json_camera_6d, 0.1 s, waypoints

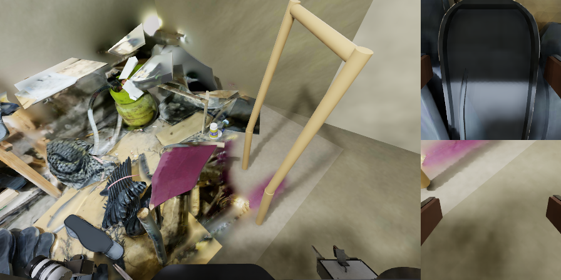R 418 400 730, 1 -10 99, 100 0 -1, 74. L -529 556 844, -1 59 80, 99 -10 8, 74. Base. Camera 1043, -1 -66 -75
{"right": {"position": [0.418, 0.400, 0.730], "rotation": [-0.006, -0.995, -0.101, 1.000, -0.004, -0.013], "gripper": 0.074}, "left": {"position": [-0.529, 0.556, 0.844], "rotation": [-0.125, -0.799, 0.588, 0.992, -0.097, 0.079], "gripper": 0.074}, "base": [0.000, 0.000, 0.000]}

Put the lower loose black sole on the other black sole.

{"right": {"position": [0.418, 0.399, 0.730], "rotation": [-0.006, -0.995, -0.102, 1.000, -0.005, -0.013], "gripper": 0.074}, "left": {"position": [-0.528, 0.557, 0.845], "rotation": [-0.124, -0.799, 0.588, 0.992, -0.097, 0.078], "gripper": 0.035}, "base": [0.000, 0.000, 0.001]}
